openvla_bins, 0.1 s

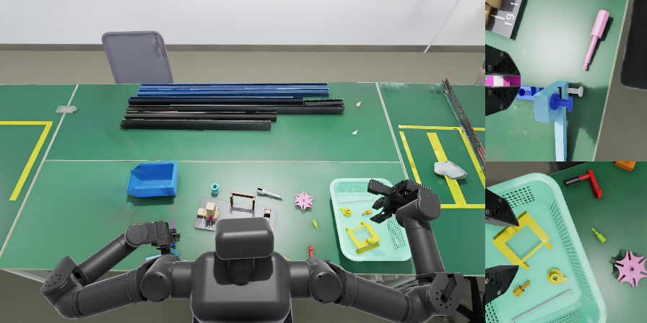R 547 211 1206, -16 48 86, 36 -79 50, 51. L -309 350 1305, -2 33 94, -98 17 -8, 14. Camera 1384, -1 -54 -84

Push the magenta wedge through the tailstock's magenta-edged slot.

128 128 128 128 128 128 118 141 128 130 128 133 135 0
